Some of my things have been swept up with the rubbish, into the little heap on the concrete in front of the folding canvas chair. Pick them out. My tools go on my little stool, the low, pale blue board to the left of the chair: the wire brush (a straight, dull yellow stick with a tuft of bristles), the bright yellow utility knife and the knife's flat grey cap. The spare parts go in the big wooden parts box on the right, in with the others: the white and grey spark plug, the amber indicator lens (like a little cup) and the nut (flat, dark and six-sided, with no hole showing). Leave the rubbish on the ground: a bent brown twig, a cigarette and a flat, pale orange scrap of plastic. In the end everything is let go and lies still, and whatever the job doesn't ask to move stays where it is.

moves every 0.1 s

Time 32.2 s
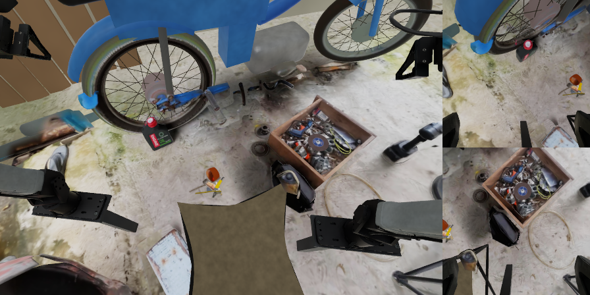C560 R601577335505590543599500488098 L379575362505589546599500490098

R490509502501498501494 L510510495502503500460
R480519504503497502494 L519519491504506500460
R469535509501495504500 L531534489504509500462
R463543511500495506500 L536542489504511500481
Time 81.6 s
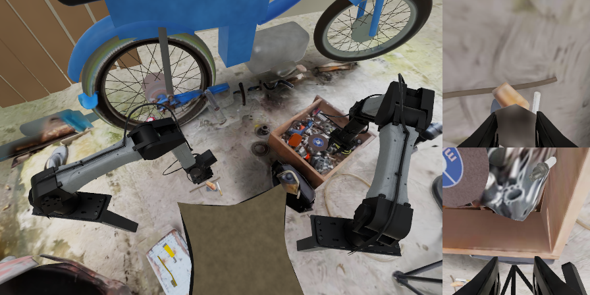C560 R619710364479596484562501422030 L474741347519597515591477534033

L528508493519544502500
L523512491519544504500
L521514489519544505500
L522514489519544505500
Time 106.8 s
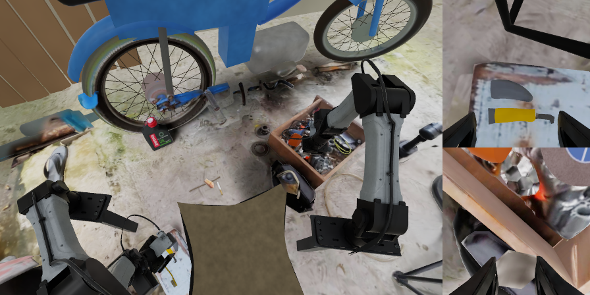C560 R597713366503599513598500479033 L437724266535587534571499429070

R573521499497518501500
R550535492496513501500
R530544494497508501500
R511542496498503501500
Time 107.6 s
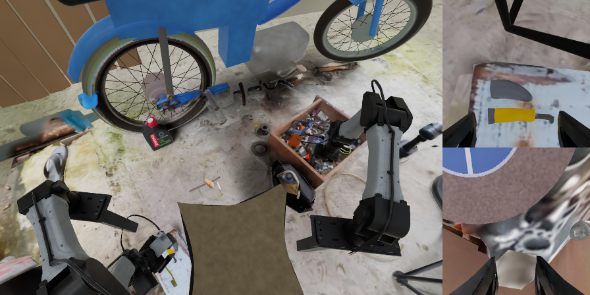C560 R615732365503600509593500464033 L438724266535587534571499429070

R502504505
R500503499
R500502499
R500502498
R500502498
R500502498
R500502498
R499501498
R499501498
R500501498
R500501498
R500501498
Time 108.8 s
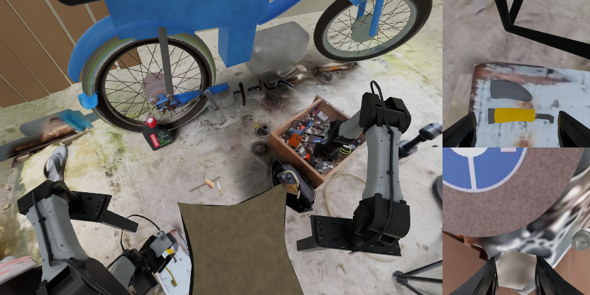C560 R615733366503599510593501464033 L438724266535587534571499429070

R500501498500500500514
R500501498500500500511
R500500498500500500505
R500498501
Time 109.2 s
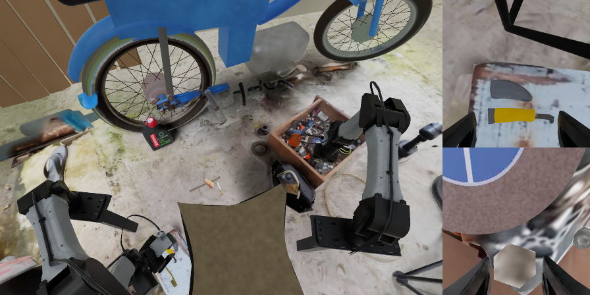C560 R615734366503599510593501464044 L438724266535587534571499429070

hold
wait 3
R503481509503500499500
R507463520505500498500
R506451519505500498500
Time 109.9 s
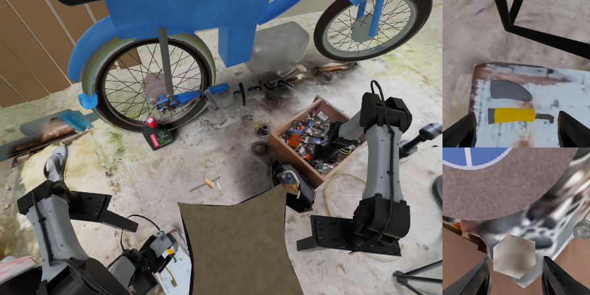C560 R614732364503600509593501464044 L438724266535587534571499429070

R508441524506500498500
R508435522506500498500
R506435517505500498500
R505439514505500498500
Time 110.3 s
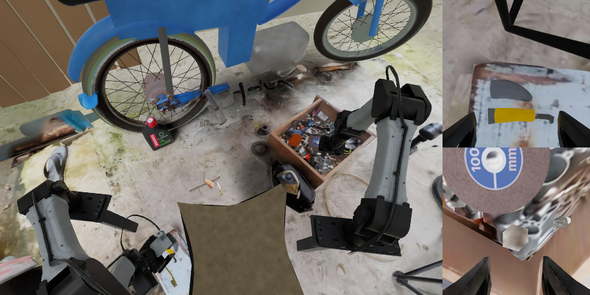C560 R615716367504599512593501464044 L438724266535587534571499429070

R505441515505500498500
R502470504501500499500
R498498492497500500500
R497507489496500501500
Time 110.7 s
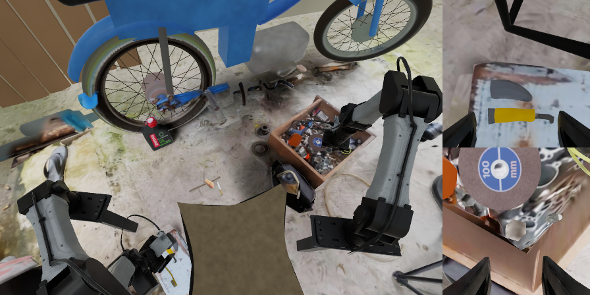C560 R615708368504599513593501464044 L438724266535587534571499429070

R497506491497500501500
R498505492
R497505492497500501500
R498505493
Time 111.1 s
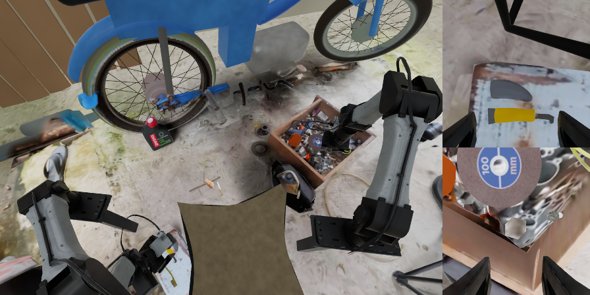C560 R615708367504599512593501464044 L438724266535587534571499429070

R498505494
R499504495
R499502497
hold
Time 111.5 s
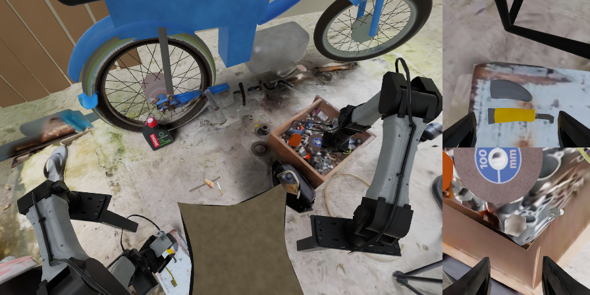C560 R615709366503599511593501464044 L438724266535587534571499429070

hold
hold
hold
hold
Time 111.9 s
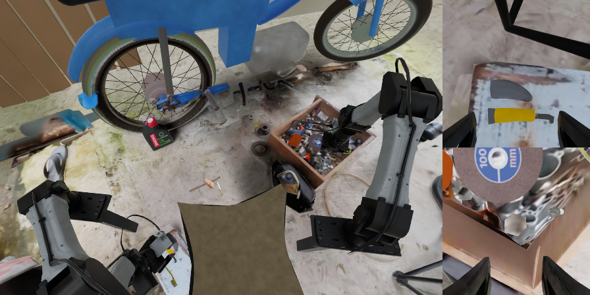C560 R615709366503599511593501464044 L438724266535587534571499429070

hold
hold
hold
hold
